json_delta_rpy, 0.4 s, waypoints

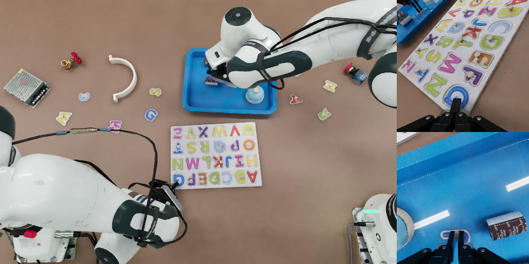R 475 -60 23, 1 0 -100, 35 94 0, 8. L 90 133 22, 62 -36 -70, -74 -57 -36, 0. Camera -110 23 1043, 35 3 -93, 1 -100 -3

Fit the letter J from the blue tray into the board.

{"right": {"position": {"x": -5.3, "y": -1.0, "z": 36.0}, "rotation": {"roll": -0.1, "pitch": 0.1, "yaw": 0.4}, "grip": 0.00}, "left": {"position": {"x": -2.3, "y": 5.6, "z": -13.8}, "rotation": {"roll": 1.3, "pitch": 0.2, "yaw": -0.2}}}
